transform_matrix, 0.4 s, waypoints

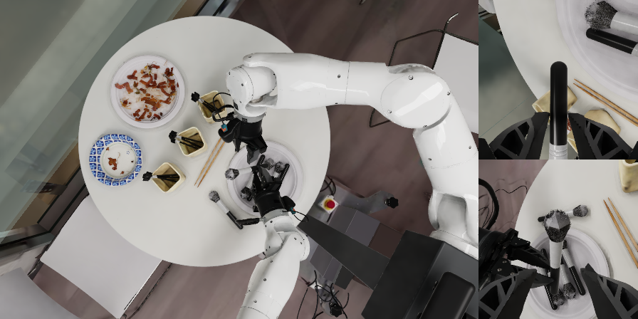R 480 -89 240, -22 53 -82, 84 -32 -43, 41. L 423 -76 148, 62 -58 -53, 7 72 -70, 17. Camera 457 -30 1112, 3 -5 -100, -87 -49 0
right matrix: 0.490 0.843 -0.221 0.480 0.786 -0.318 0.530 -0.089 0.376 -0.434 -0.819 0.240; gripper: 0.041
left matrix: -0.783 0.065 0.618 0.423 -0.395 0.715 -0.576 -0.076 -0.480 -0.696 -0.535 0.148; gripper: 0.017

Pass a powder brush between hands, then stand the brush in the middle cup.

right matrix: 0.490 0.844 -0.218 0.479 0.781 -0.314 0.539 -0.084 0.386 -0.435 -0.813 0.245; gripper: 0.042
left matrix: -0.770 0.113 0.628 0.426 -0.383 0.706 -0.596 -0.078 -0.511 -0.699 -0.500 0.152; gripper: 0.000
